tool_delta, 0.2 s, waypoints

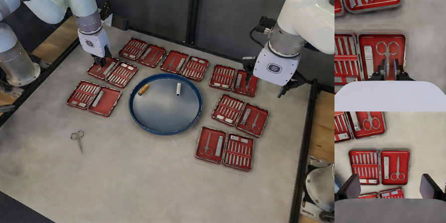R 281 576 461, 0 100 1, 88 0 -48, 89. L -263 682 681, -2 100 1, -89 -2 46, 14. Camera 703, -1 83 55, 100 1 0

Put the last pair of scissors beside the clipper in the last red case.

R500500500500500498499 L509491474502499509508
